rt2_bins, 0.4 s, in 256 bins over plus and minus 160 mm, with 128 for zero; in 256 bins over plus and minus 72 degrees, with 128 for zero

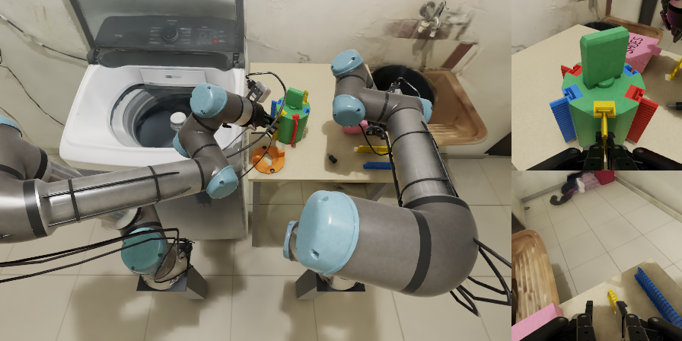R 364 -433 960, -11 -64 -76, -89 40 -20, 30. L 382 -68 982, 42 -57 -70, -81 -59 0, 6. Camera -184 3 1611, 52 -1 -85, 0 -100 2

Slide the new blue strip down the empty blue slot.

0 98 148 127 125 142 150 168 128 128 128 128 128 128 255
